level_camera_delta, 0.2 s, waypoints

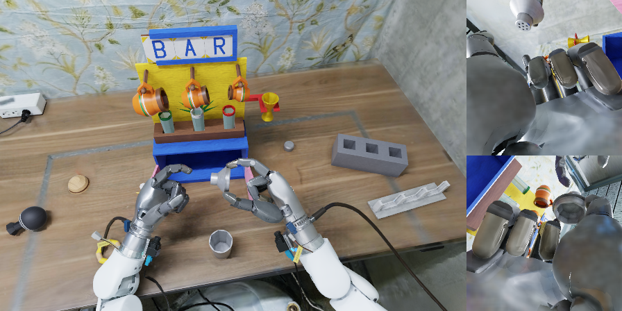R -7 539 311, -99 -6 10, -11 17 -98, 48, tips -58 -132 237, -58 -195 238, -22 -139 139, -2 -145 133, 13 -153 127. L -98 540 305, 84 -54 -10, 16 6 99, 50, tips -57 141 219, -58 204 220, -21 150 135, -3 156 125, 14 163 110. Camera 793, 0 82 58, 100 0 0

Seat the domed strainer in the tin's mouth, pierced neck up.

R491494494500500507453t500500500r500500500 L504501501499500499502t500501500i500500500r500500500l500500500
